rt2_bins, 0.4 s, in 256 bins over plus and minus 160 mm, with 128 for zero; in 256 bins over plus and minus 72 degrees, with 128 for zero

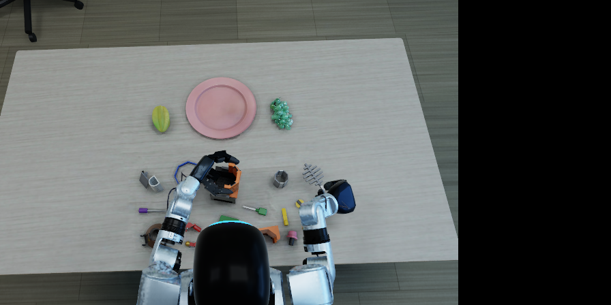R 276 -282 67, 62 35 -70, 48 -88 -1, 6, tips -50 77 117, -46 89 124, -62 41 42. L 312 -9 125, -22 -94 -27, 97 -23 -1, 79, tips 11 40 134, 14 131 131, 45 43 58. Camera -10 0 1082, 38 0 -92, -4 -100 -1

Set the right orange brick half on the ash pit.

0 128 128 128 128 128 128 255 128 128 128 128 128 128 128 128 128 127 122 128 128 128 128 158 128 128 128 128 128 128 128 128 128
